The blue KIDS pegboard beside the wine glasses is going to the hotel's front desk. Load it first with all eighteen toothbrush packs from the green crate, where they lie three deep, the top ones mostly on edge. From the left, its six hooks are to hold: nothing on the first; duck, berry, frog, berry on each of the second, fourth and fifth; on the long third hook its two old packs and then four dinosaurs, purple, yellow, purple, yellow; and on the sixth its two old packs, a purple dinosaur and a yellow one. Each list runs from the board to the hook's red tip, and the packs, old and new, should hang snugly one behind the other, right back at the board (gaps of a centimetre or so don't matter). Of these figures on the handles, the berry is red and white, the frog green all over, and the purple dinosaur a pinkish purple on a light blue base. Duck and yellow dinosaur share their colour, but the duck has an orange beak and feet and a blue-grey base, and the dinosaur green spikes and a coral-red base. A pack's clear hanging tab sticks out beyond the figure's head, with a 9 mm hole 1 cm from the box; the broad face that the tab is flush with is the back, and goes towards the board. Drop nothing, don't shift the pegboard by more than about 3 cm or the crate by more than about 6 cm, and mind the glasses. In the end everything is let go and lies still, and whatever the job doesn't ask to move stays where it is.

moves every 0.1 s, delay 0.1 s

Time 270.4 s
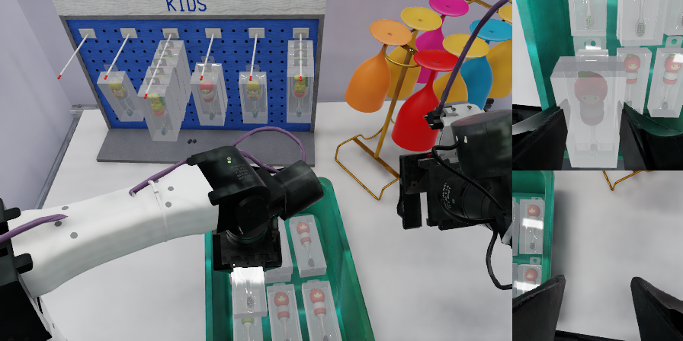C550 R554628345491569572599500513062 L486648335493592538600505506047

R486527481483508494500 L470478522515508501490
R479527478482507494500 L464479524517509502490
R486523482485506494500 L472480521515507501490
R487526481484507493500 L474479521516507500490
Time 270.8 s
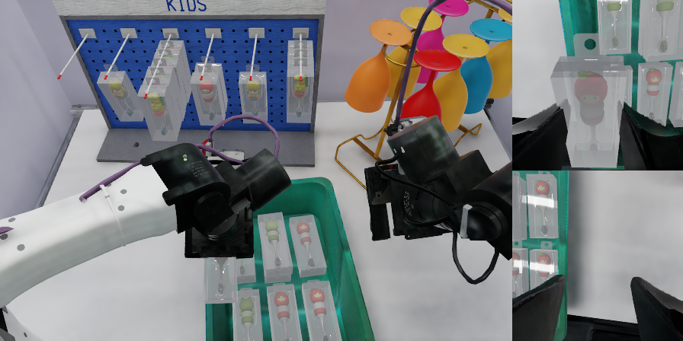C550 R544635341494579561599499512062 L476644340494587548600506501047

R487525480484507493500 L476482520517508500490
R479526478482506492500 L470484520518509501490
R486523481485504493500 L477484518516507500490
R487524480485505492500 L480482519518507499490
